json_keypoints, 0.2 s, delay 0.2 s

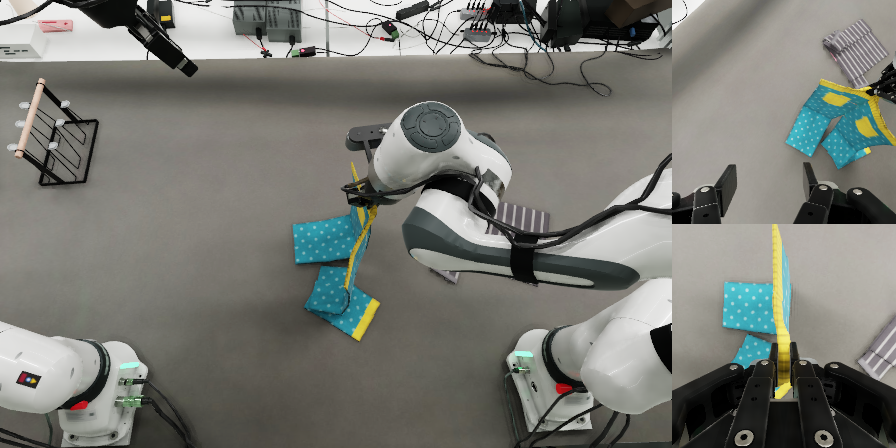R 293 -97 305, 19 11 -98, 18 -98 -7, 12. L 432 220 554, 8 -40 -91, -82 -55 17, 59. Camera -66 -7 1043, 39 -2 -92, -3 -100 1
{"right": {"points": [270.8, -109.5, 422.7, 290.2, -81.1, 306.6, 295.9, -112.4, 304.3]}, "left": {"points": [422.6, 268.2, 663.8, 400.1, 198.5, 560.9, 464.2, 242.0, 547.4]}}

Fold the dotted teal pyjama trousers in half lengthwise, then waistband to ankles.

{"right": {"points": [293.9, -88.1, 490.8, 308.3, -70.8, 372.5, 314.6, -90.1, 372.2]}, "left": {"points": [401.1, 246.4, 663.5, 379.4, 172.7, 563.5, 447.3, 209.1, 552.2]}}
